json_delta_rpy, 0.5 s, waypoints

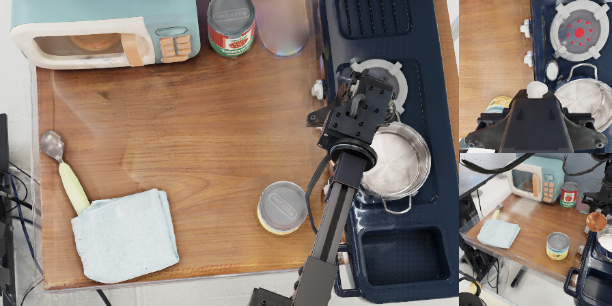R 358 -150 113, 4 3 -100, -5 -100 -3, 18. Camera 151 2 992, 20 -1 -98, -6 -100 0

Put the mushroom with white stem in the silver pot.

{"arm": {"position": {"x": -17.9, "y": -59.8, "z": -12.2}, "rotation": {"roll": -1.4, "pitch": 1.6, "yaw": 9.5}, "grip": 0.20}}
